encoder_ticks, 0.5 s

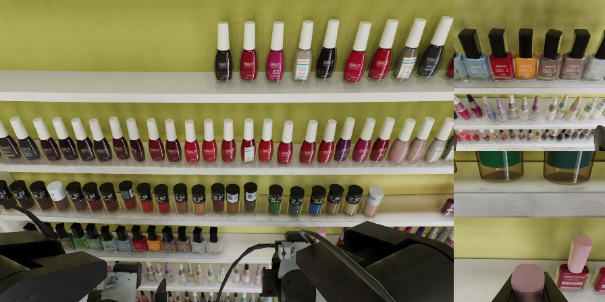R joints 25 137 36 88 23 5, 432 -116 -56, 98 3 -21, 4 -100 1, 16. L joints -22 129 17 89 -20 -9, 357 170 -70, 93 0 -37, 0 -100 0, 97. Camera 66 -16 503, 77 3 -63, 2 -100 -1
2335,3606,2456,3046,2308,2101,16,1799,3515,2236,3059,1820,1950,97

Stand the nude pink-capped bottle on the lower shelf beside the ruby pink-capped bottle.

2289,3643,2566,2989,2252,2081,10,1799,3515,2236,3059,1820,1950,98
